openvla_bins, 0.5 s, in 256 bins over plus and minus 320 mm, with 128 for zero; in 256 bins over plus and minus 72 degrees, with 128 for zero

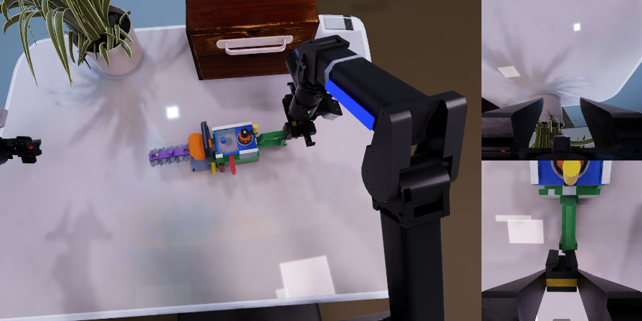R 138 -86 689, -2 36 93, -17 -92 35, 34. L -520 -44 632, 0 -33 94, -100 -5 -2, 52. Camera 759, -2 -30 -95

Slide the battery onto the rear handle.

131 127 130 130 131 127 62 128 128 128 128 128 128 146
